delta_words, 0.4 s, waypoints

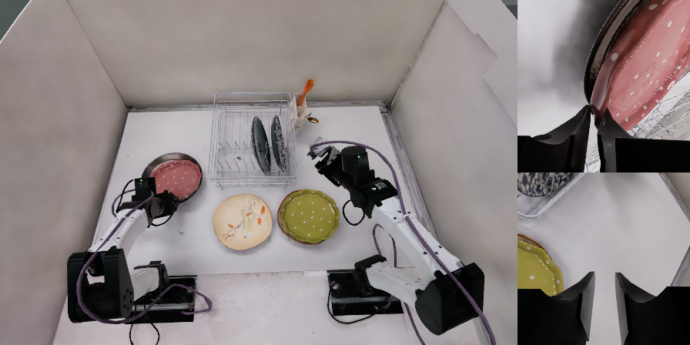R 220 768 487, -27 56 78, 66 -48 58, 23. L -293 908 436, -6 86 51, -23 -51 83, 11. Camera 968, 0 86 52, 100 1 0

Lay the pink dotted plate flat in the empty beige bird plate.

R right 0 tipaway 0 close 1 L right 15 up 95 near 2 tipaway 13 cw 7 tipright 2 close 11
